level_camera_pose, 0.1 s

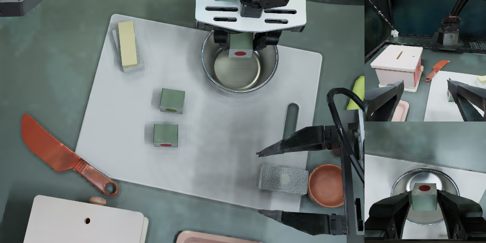R 87 715 306, -2 100 0, 100 2 -5, 36. L 96 572 72, -96 26 2, 2 -1 100, 59. Camera 778, -1 97 25, 100 1 0
R522679327498600500600502495036 L524643268404526502502499600059

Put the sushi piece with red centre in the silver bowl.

R520688327495600500600505495015
